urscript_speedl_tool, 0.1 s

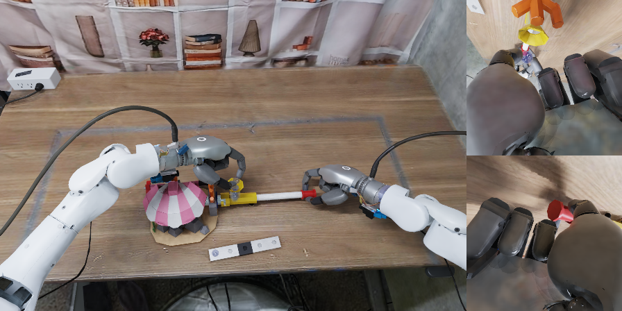R 201 848 458, -51 86 -7, 8 -3 -100, 17, tips -45 -151 231, -44 -177 231, -14 -138 140, 5 -143 133, 21 -150 124. L 8 743 441, 46 85 -24, 43 3 90, 14, tips -62 156 218, -62 179 218, -32 150 130, -10 154 129, 2 168 110. Camera 875, 0 82 57, 100 0 0

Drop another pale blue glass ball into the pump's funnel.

speedl(in_tool([0.000, 0.000, 0.000, 0.00, 0.00, 0.00]), a=5) # right
rq_move(255) # right
set_thumb([0.000, 0.000, 0.000]) # right
set_index([0.000, 0.000, 0.000]) # right
set_middle([0.000, 0.000, 0.000]) # right
set_ring([0.000, 0.000, 0.000]) # right
set_little([0.000, 0.000, 0.000]) # right
speedl(in_tool([0.019, 0.008, 0.017, 0.00, 0.00, 0.00]), a=5) # left
rq_move(237) # left
set_thumb([0.000, 0.000, 0.000]) # left
set_index([0.000, 0.000, 0.000]) # left
set_middle([0.000, 0.000, 0.000]) # left
set_ring([0.000, 0.000, 0.000]) # left
set_little([0.000, 0.000, 0.000]) # left
